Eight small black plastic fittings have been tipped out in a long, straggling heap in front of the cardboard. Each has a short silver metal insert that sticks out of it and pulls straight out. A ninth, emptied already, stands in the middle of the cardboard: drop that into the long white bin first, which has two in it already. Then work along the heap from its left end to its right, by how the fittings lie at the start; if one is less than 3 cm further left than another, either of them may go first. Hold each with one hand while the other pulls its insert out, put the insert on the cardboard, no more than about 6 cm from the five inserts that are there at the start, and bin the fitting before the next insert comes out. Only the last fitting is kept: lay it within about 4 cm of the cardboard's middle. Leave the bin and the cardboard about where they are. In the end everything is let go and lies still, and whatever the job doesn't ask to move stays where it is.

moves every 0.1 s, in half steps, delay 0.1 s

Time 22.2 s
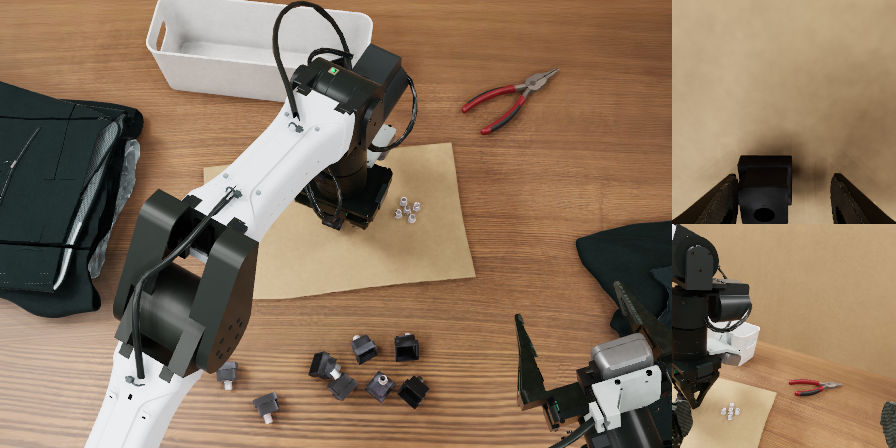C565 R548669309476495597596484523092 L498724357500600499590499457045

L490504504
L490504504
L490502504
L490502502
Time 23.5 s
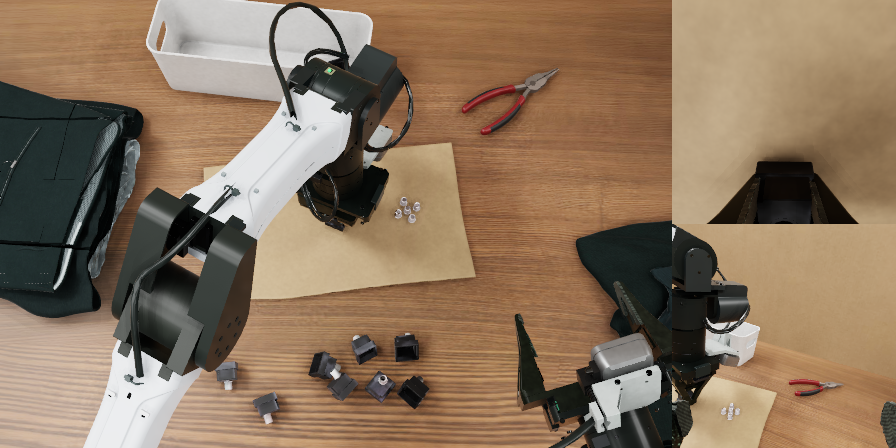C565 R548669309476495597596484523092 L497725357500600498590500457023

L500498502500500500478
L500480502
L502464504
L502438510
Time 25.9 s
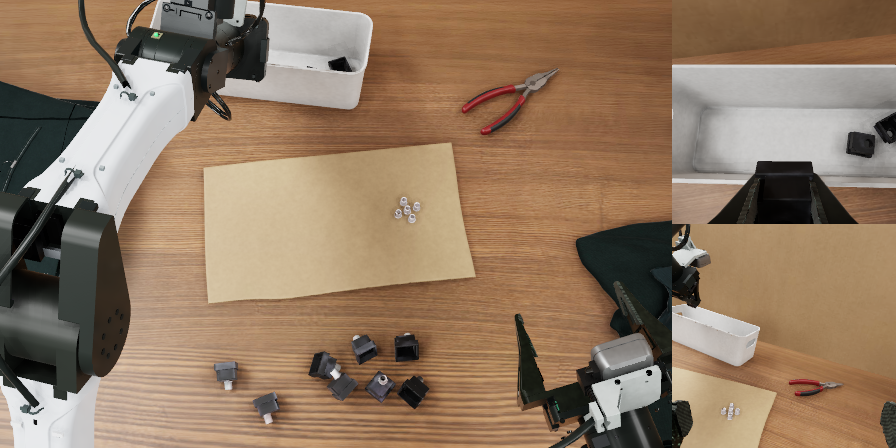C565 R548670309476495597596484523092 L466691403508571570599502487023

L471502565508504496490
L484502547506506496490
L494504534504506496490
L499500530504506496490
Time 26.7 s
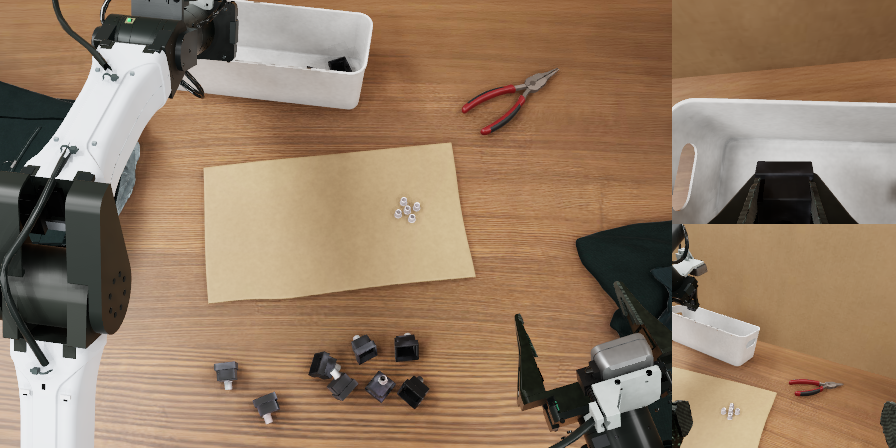C565 R548670309476495597596484523092 L459699414509570570599501487023

L509488514508504498490
L509490516508504498490
L509496514506504498490
L506504510504504498490
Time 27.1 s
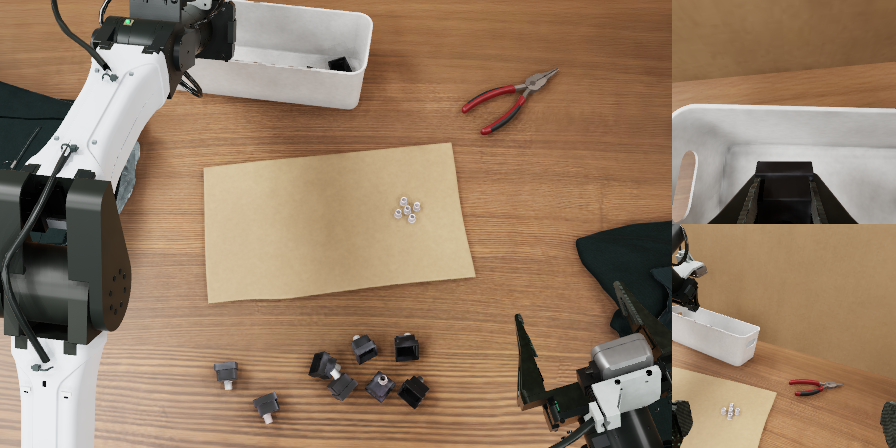C565 R548670309476495597596484523092 L458700415509570571599501487023

L506500510504504496490
L506492508504504496490
L506490508504504496490
L506488508504504496490
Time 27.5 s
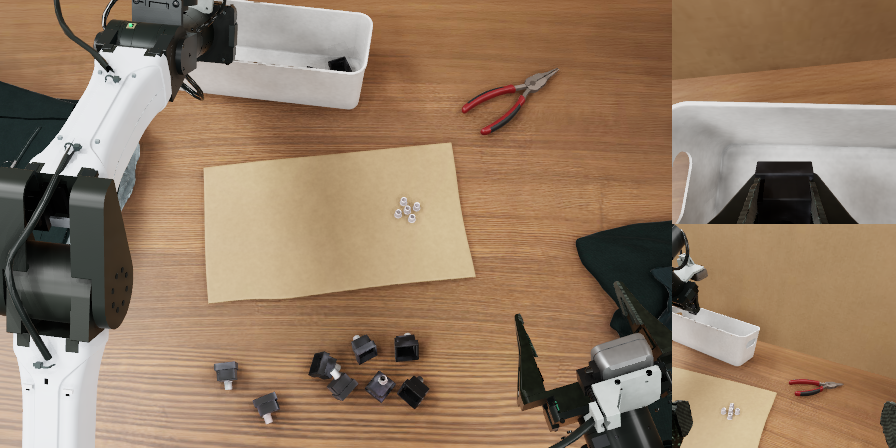C565 R548670309476495597596484523092 L458702416509570571599501486023

L506488508
L506486508504502498490
L506484508506502498490
L506484508506502498490
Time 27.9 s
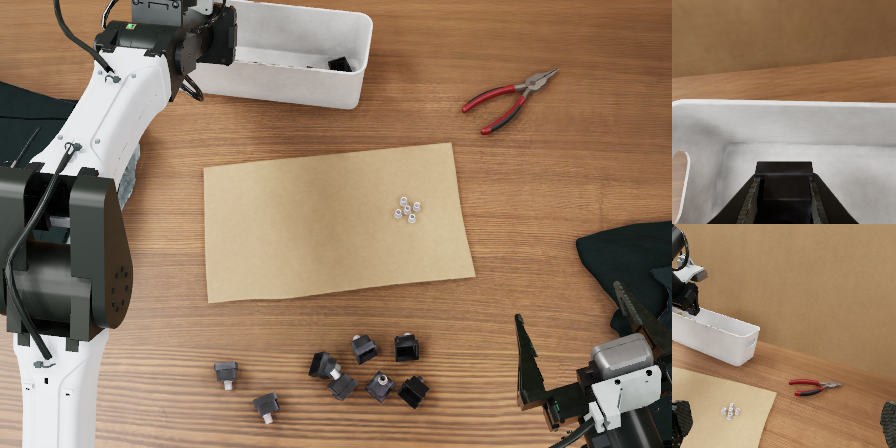C565 R548670309476495597596484523092 L459702416510570571599501486023

L506486506
L504490502
L502490502
L502494500
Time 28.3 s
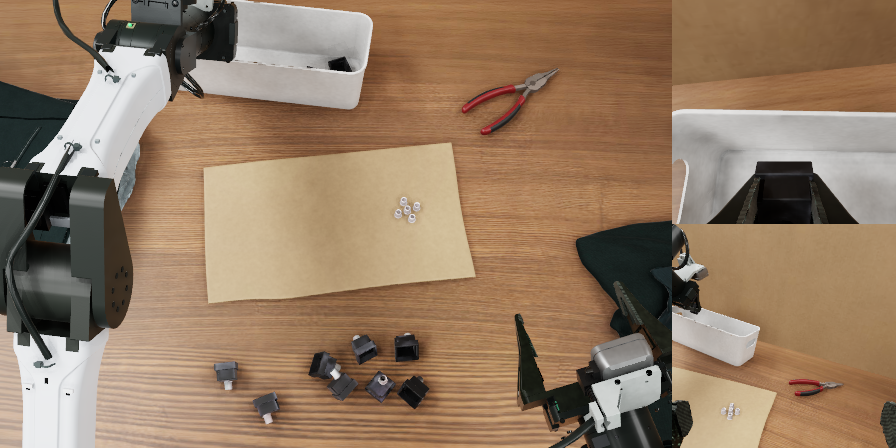C565 R548670309476495597596484523092 L459702417511569572599500485023

L502494500
L502494500
L502494500
L502496500
L500494500
L500496500
L500494500
L500496500
L500496500
L500496500
L500496500
R495500514 L500496500500500500522
R491502528498498500500 L500496500500500500522
R480520547490498502500 L500478500500500500518
R473536557484498503500 L500458500
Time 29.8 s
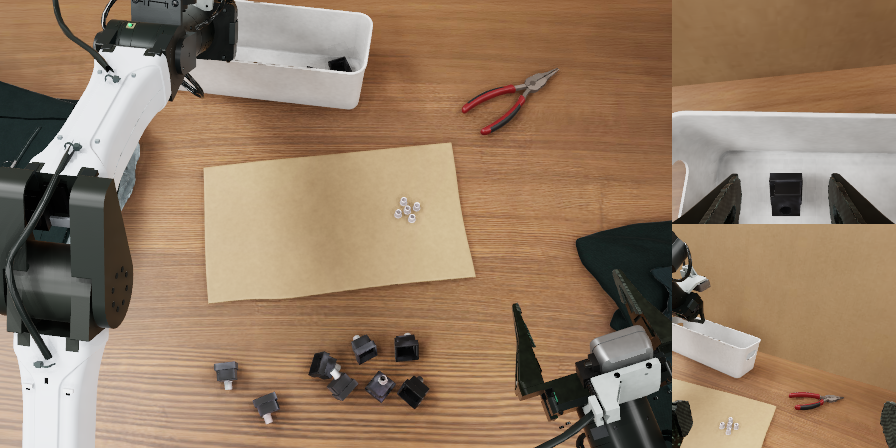C565 R547666312474491596595483524092 L459701417511568572599500485043

R461546558482498503460 L503442482
R458552554480500505460 L504436462
R452544544480498507460 L505442432
R450536540480498511470 L504446416498498500500
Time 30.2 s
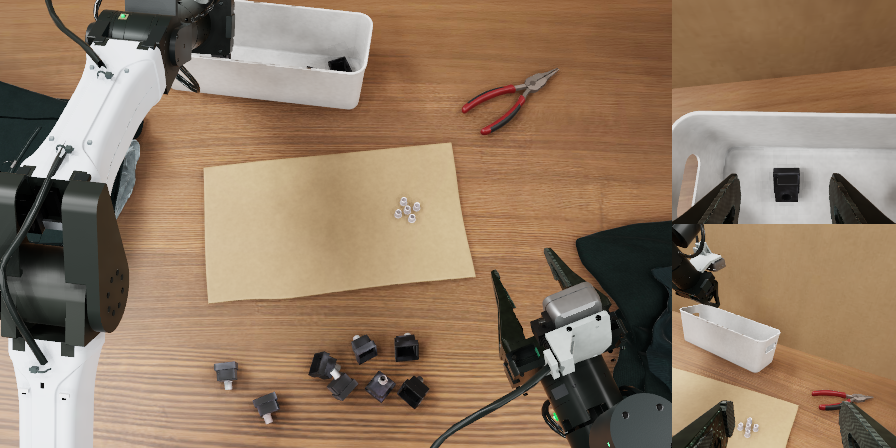C565 R539674321468499595594485532047 L459696414511569572599500485044

R446516537485498513482 L510462407494498500500
R442506539487496517500 L514478405490498498500
R442506535489496517500 L512494403486496499500
R437508533489494519500 L508498404484494499500
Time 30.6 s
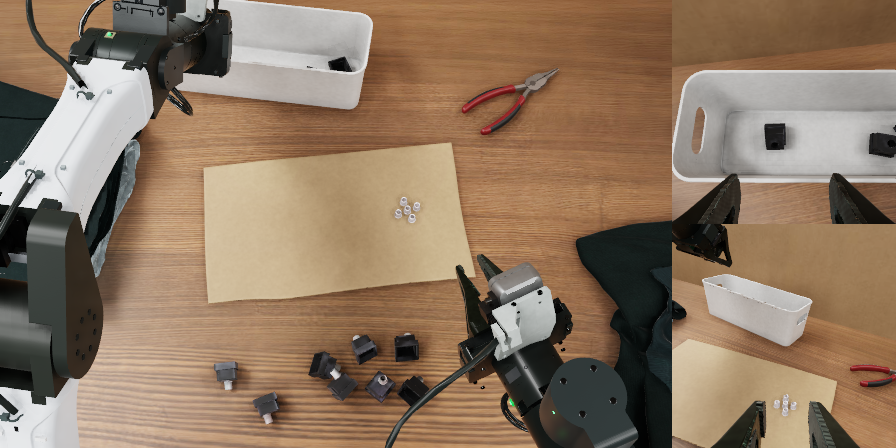C565 R527683325461512591592493540024 L461689399512571569599499483044

R433512527487494519500 L505500400478492499500
R431514525487494519500 L505500400476490501500
R431512523491496516500 L503500400474488501500
R431514521491496516500 L503504400472488501500
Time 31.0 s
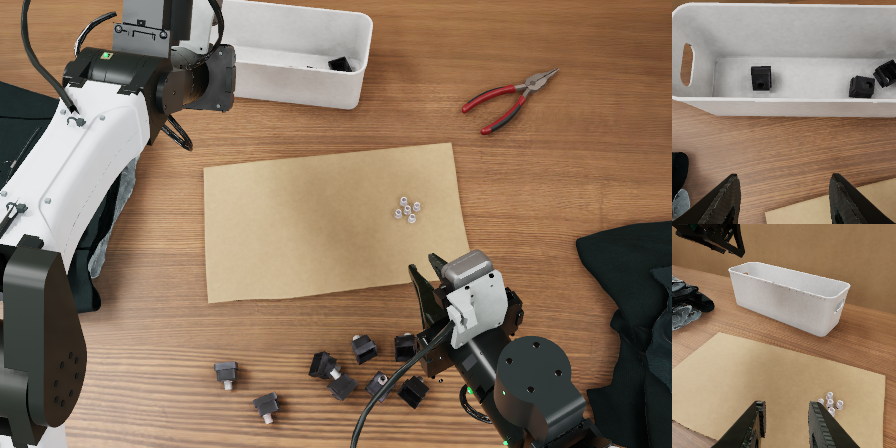C565 R516688327454517587589501546024 L462688383511580559599497485044

R433518519493498514500 L501506402470486501500
R435518519495500512500 L501510402468486501500
R443514519496504510500 L501512402466486502500
R453508516498506510500 L501512402466486502500
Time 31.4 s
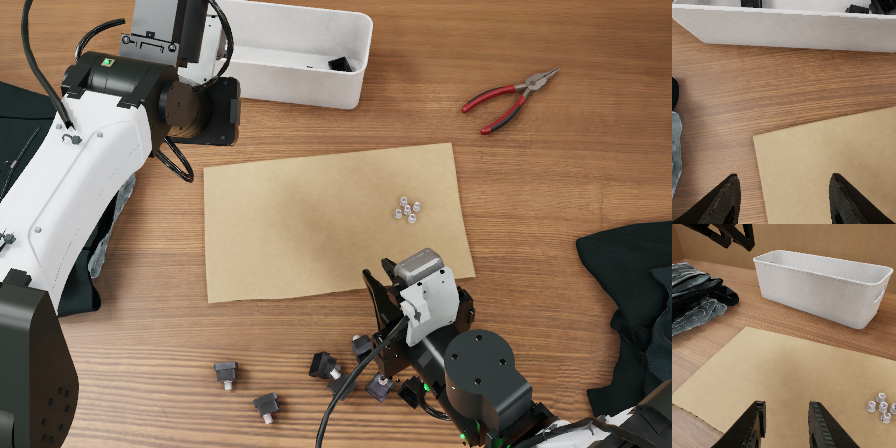C565 R506693328450520584587505550024 L463688370509588546599496489044

R473498515500506510500 L501512402466486502500
R487492515500506508500 L504512404468484501500
R495488514502506506500 L505514402468486503500
R495486514502506506500 L505518400468486503500
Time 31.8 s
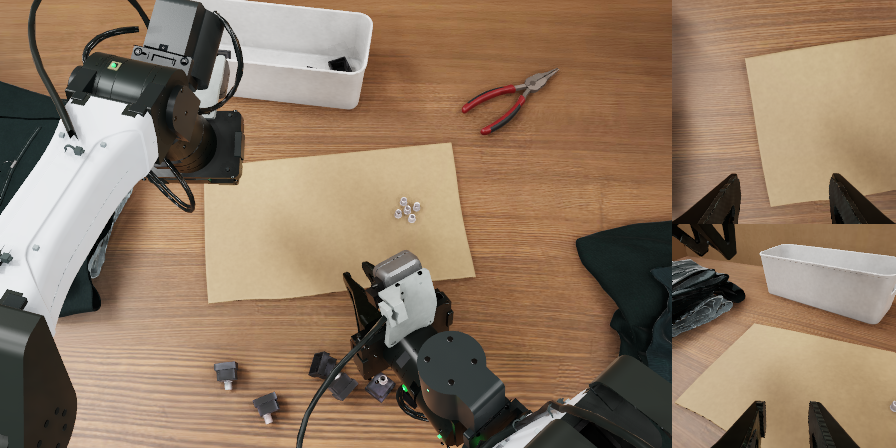C565 R502695328450520584587507549024 L464690354505596526600496495044

R493488512502504506500 L505522400470486503500
R493488512502504506500 L505522400472486503500
R494492508 L505524398474488503500
R496496504 L505526398476488503500
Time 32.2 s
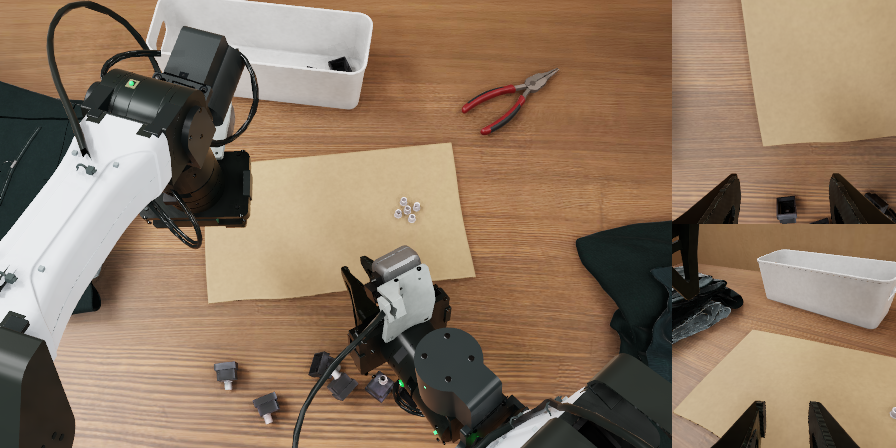C565 R502694330451519585587508548024 L465692340502599513600498499044

R498498502 L503532398478490501500
L503536398480490501500
L503544400482490503500
L504548410486492503500
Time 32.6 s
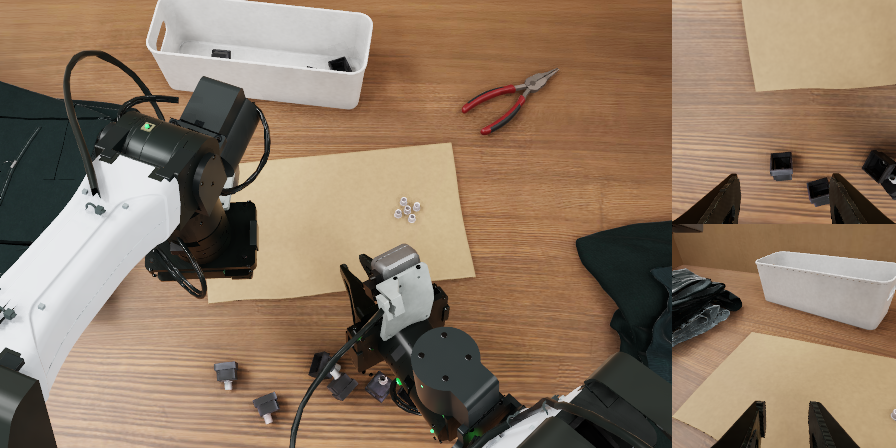C565 R501694330452518586588509547024 L466697325500600503600500502044

L501538434490492500500
L498540448492492500500
L498540458496494500500
L496542458494496502500
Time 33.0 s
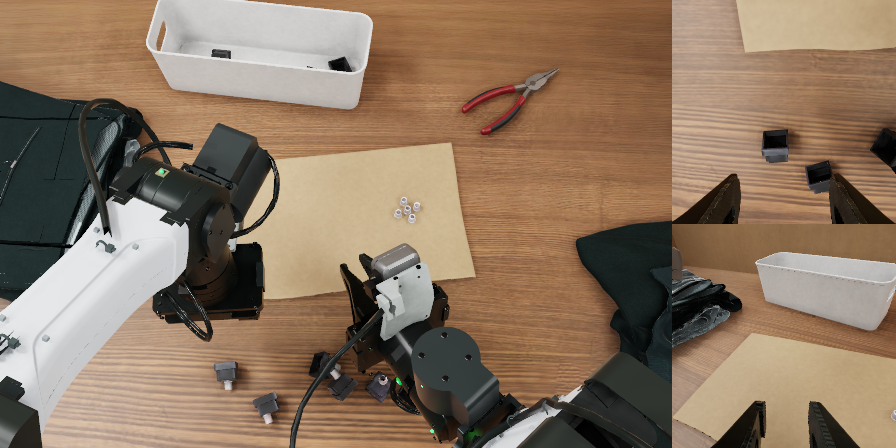C565 R501694330452518586588509547024 L467703319501600502600499503044

L494538460492496502500
L494528466494496502500
L495526470494496502500
L495524474496496502500
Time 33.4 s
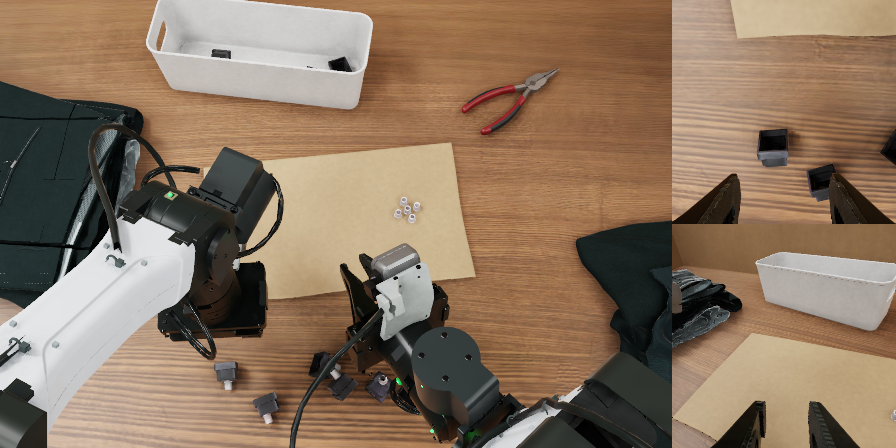C565 R501694330452518586588509547024 L467707316500600501600500503044

L495526476496496502500
L493528474494496502500
L493528474494498502500
L493526474494498502500
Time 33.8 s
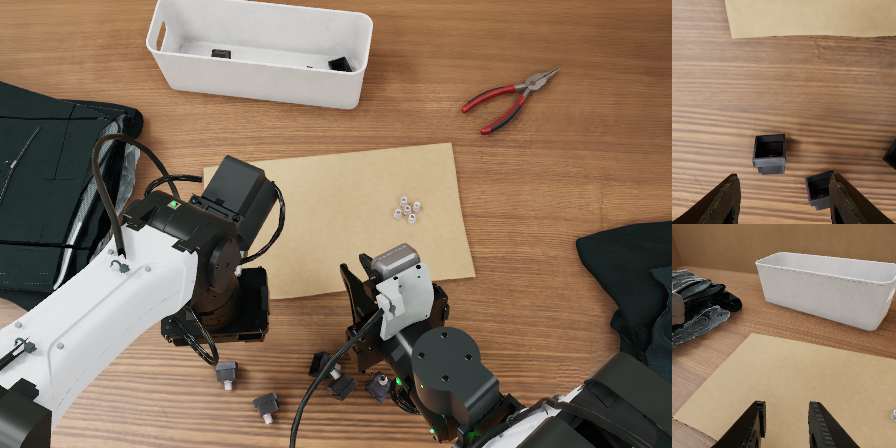C565 R501694330452518586588509547024 L467709316501600502600499504044

L493522474492498504500
L493518474492498504500
L493516476492496504500
L491516476492496504500
L491516476492496504500
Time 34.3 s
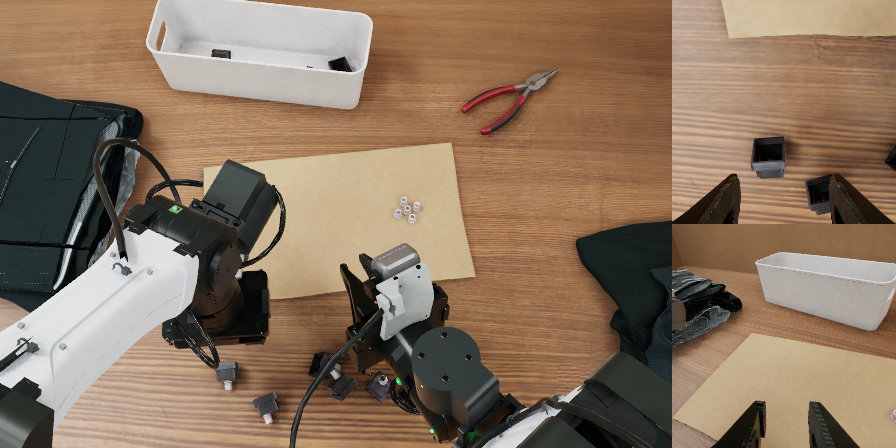C565 R501694330452518586588509547024 L467710316501600502600499504044

L493514480494498502500
L495510488
L498504494
hold
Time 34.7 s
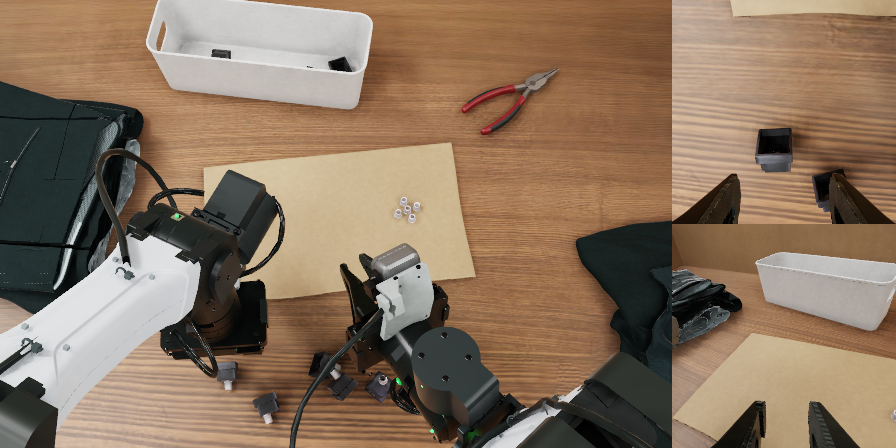C565 R501694330452518586588509547024 L466712313500600499600501505044

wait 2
L496508492500498500500
L489518484500494500500
L491530486500492500500
L494532492502492500500
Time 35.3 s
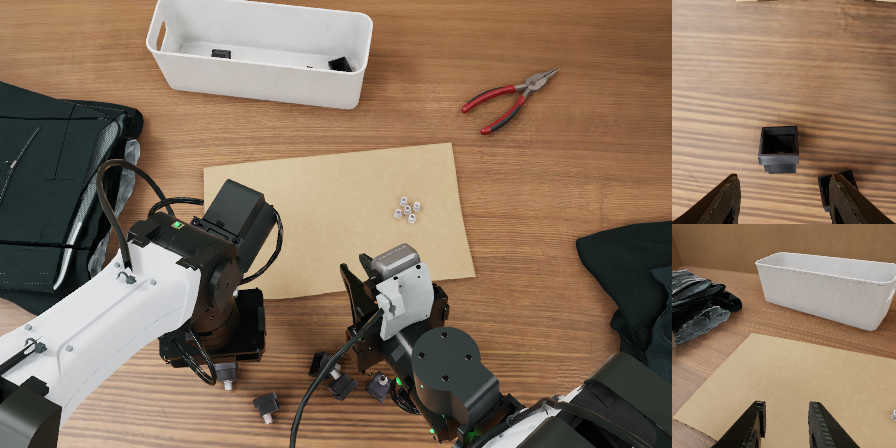C565 R501694330452518586588509547024 L465715312499600498600501506044

L498528498502492500500
L496526498
L498526500
L496528498
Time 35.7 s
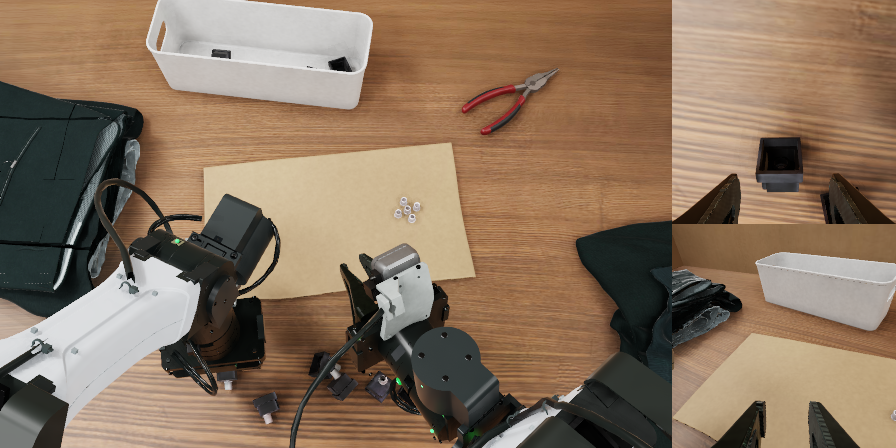C565 R501694330452518586588509547024 L465718311500600501600500510044

L496528496
L496522496
L496520498
L496522498
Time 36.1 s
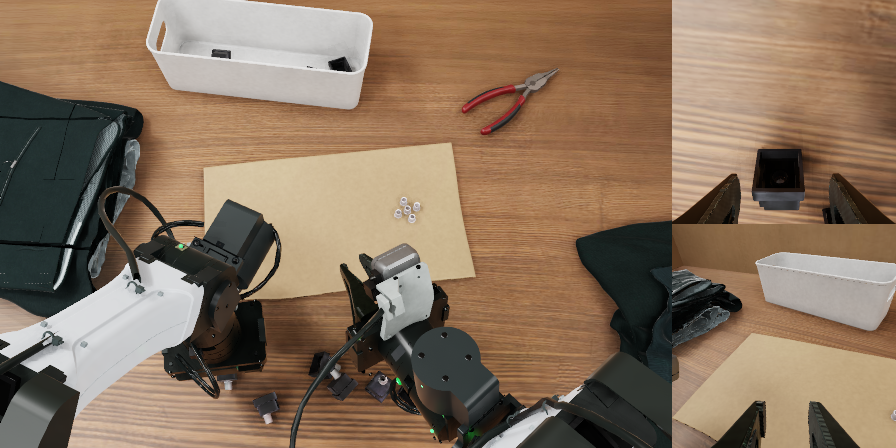C565 R501694330452518586588509547024 L465721311500600501599500510044

L496526496
L496522496
L496514496
L496510498
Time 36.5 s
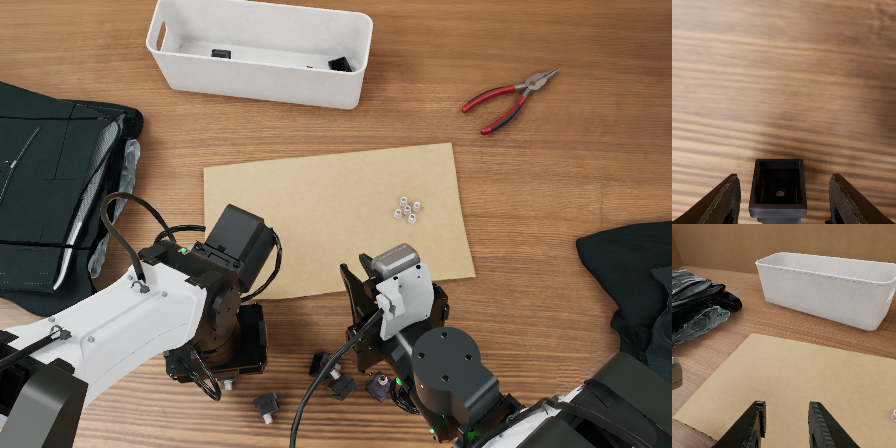C565 R501694330452518586588509547024 L465723311500600500599500510044

L496510498
L496508498
L498508498
L498508500
L498504500
hold
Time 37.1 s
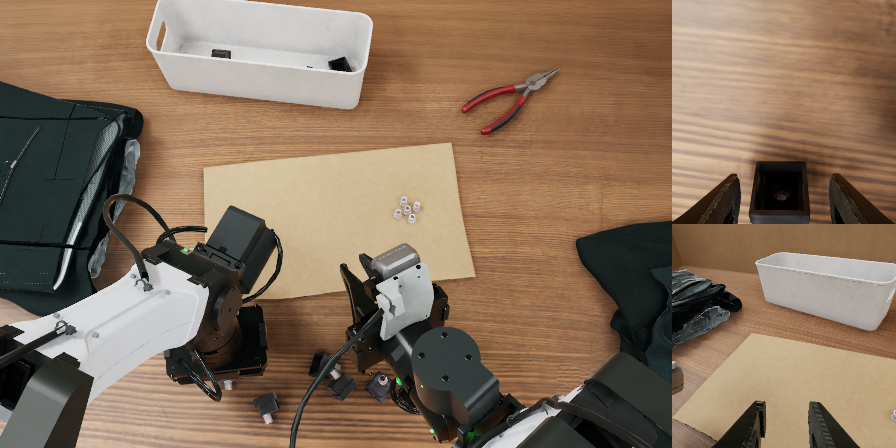C565 R501694330452518586588509547024 L465724311499600499599501510044

hold
hold
L500500502500500500460
L500500502500500498460
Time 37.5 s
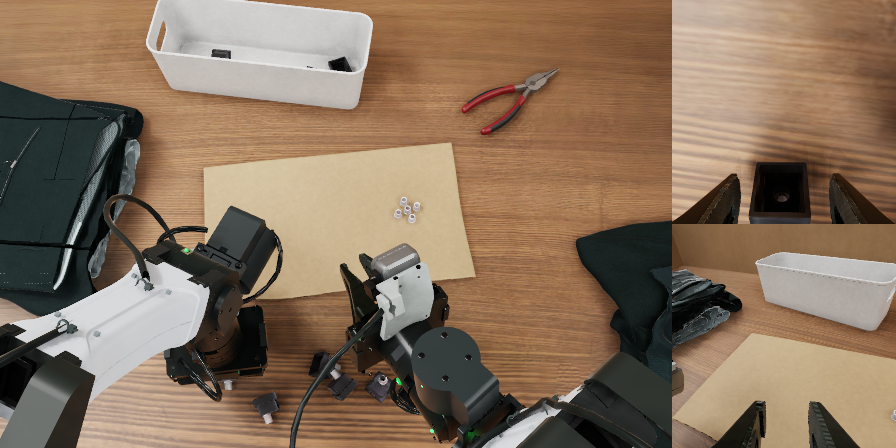C565 R501694330452518586588509547024 L465724311499600499599501510024

L500500502500500498478
L502500500500500500478
L500500500500502500478
L500482500
L500464500
L504436508502500498490
L513408525508498494490
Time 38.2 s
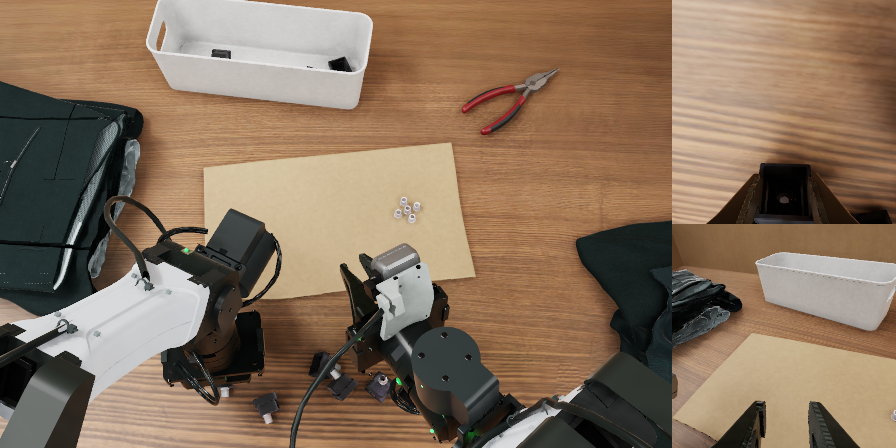C565 R501694330452518586588509547024 L463724308497600494599504510024

L527398555511492483490
L533404569509486478490
L536418576501476470490
L540432576492470466490
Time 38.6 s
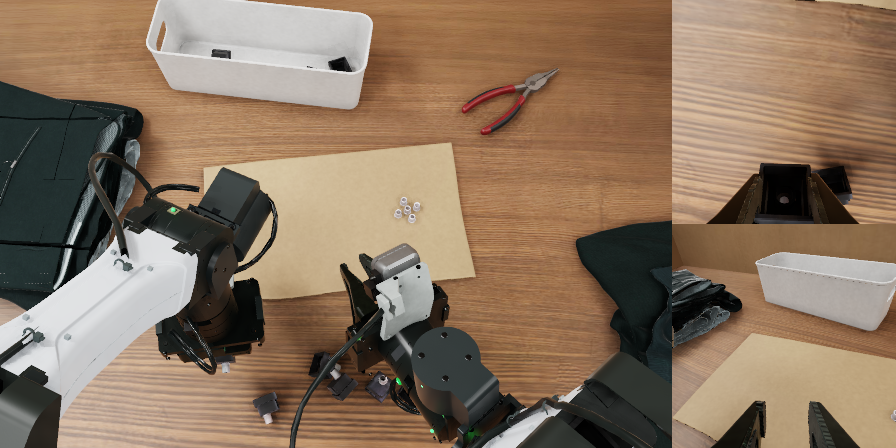C565 R501694330452518586588509547024 L466711314502600495599498514024

R488500501 L542448576484466463490
R478500501 L546454576480464461490
R462502504 L548456578480464459490
R460504506498502500500 L548458576480466461490
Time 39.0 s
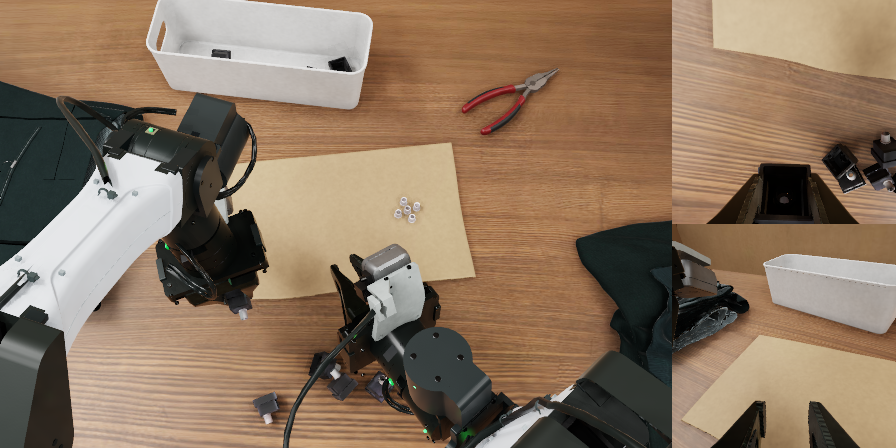C565 R497693330449517585586509550024 L472703327522597487593484534024

R474506507 L539466554487474471490
R482506511496506500500 L534470546489480476490
R485508515496508500500 L530470543491484480490
R483510513496508500500 L526472547493486482490
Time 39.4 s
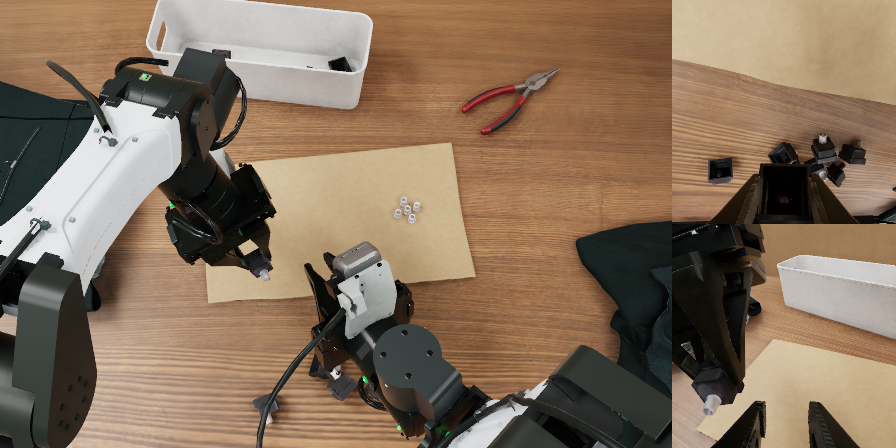C565 R491693331449518584586509551024 L476700334533593483587477544024

R487508513498506502500 L520476541493488486490
R496508510498506502500 L513480529495490488490
R500506510496506500500 L511482526500492492490
R500502510498506502500 L509482524500494494490
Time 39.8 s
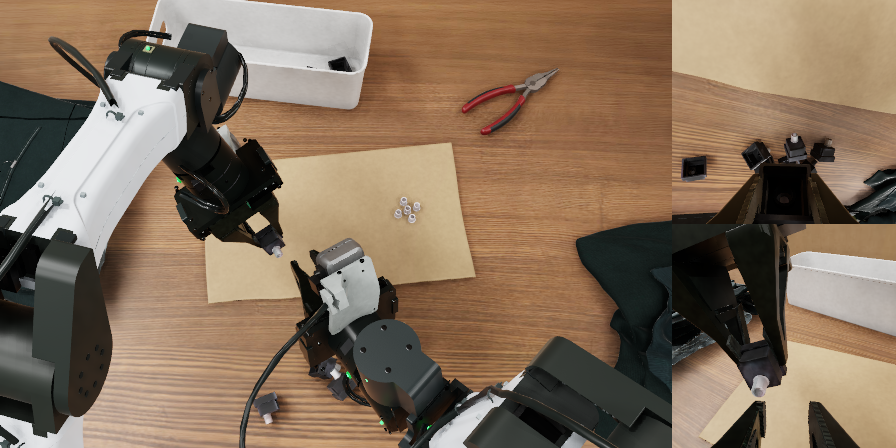C565 R488695332449518584586508550024 L479699339539590481584475549024

R499500512498506502500 L509482526500494494490
R498504510498506502500 L511484526500496494490
R498504510498506502500 L509484524500496494490
R500506510498506500500 L509484524500496494490
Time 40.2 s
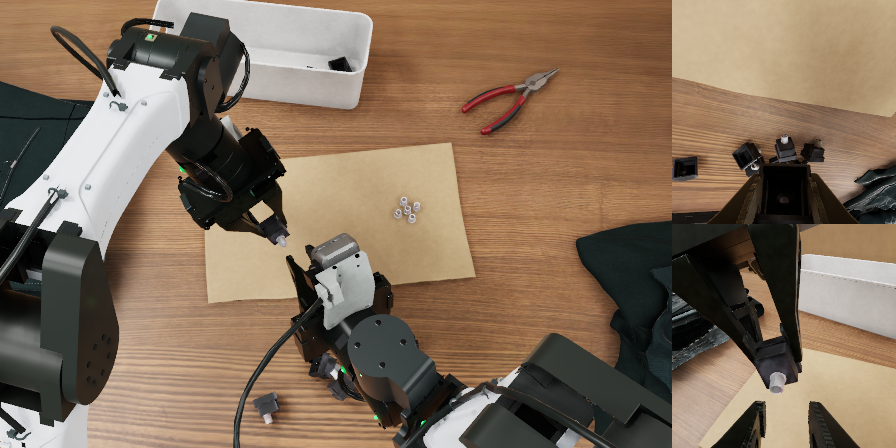C565 R487695333449518584586509550024 L480698342540590481583474550024

R502504508 L507486518500496496490
R504504506 L505488514
R506506504 L502488508
R506506504 L502488508
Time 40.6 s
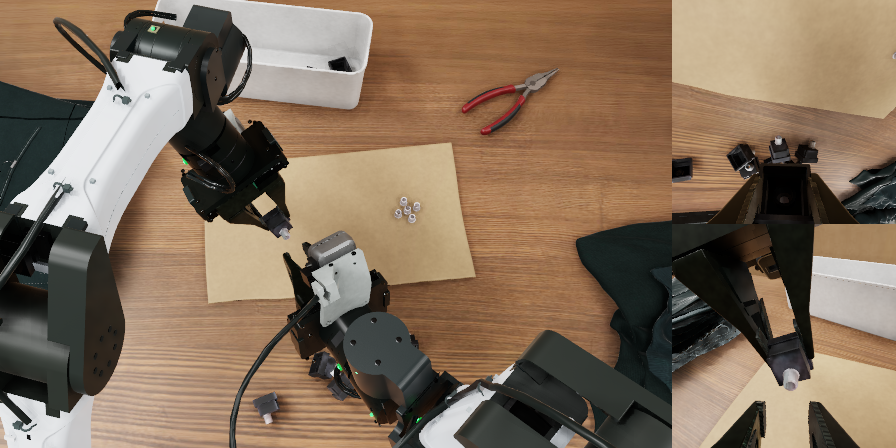C565 R487694334449517585586509550024 L481697343540590481582474551024

R506506504 L502488508
R504506504 L502488508
R504504502 L502490508
L500496504
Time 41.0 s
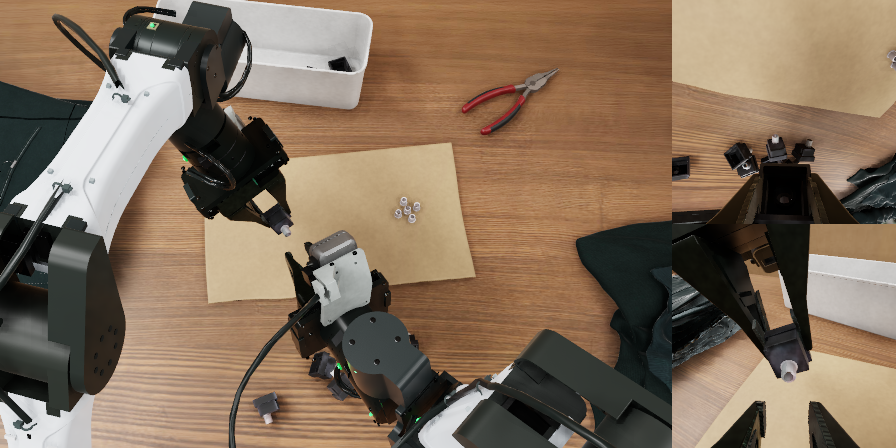C565 R487695334451518585587509548024 L481696344541589481582473551024

hold
hold
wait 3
R496494508
R493490516
